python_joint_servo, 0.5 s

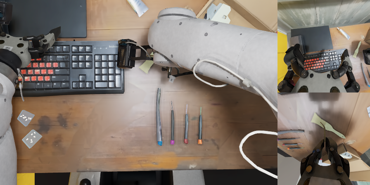R joints 23 -93 -63 -82 13 -17 33, 399 -71 57, 0 0 -100, 100 -6 0, 4. L joints 90 -85 -94 -126 77 -8 -64, 450 240 207, 78 -14 -61, -16 -99 3, 121. Camera 290 -6 858, 1 1 -100, 1 -100 -1
right.servo_j([0.397, -1.624, -1.099, -1.424, 0.231, -0.291, 0.568])
right.gripper.move(0.004)
left.servo_j([1.575, -1.488, -1.634, -2.195, 1.345, -0.135, -1.120])
left.gripper.move(0.121)

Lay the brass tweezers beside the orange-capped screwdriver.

right.servo_j([0.419, -1.590, -1.091, -1.505, 0.289, -0.190, 0.576])
right.gripper.move(0.000)
